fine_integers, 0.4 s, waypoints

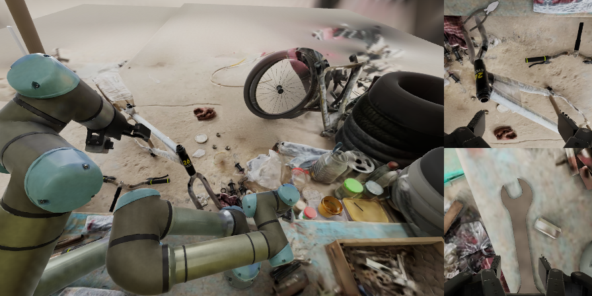R 177 -287 240, 2 9 -100, -94 34 2, 50. L 293 222 681, 45 0 -89, 2 100 1, 87. Camera -106 -68 1088, 67 -1 -74, 1 -100 3
17718,-28703,23984,-17639,25163,1010,5041,29264,22183,68117,284,26790,85,8720

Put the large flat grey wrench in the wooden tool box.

17126,-25427,20635,-19656,23409,1098,5043,29265,22203,68111,305,26795,103,8722
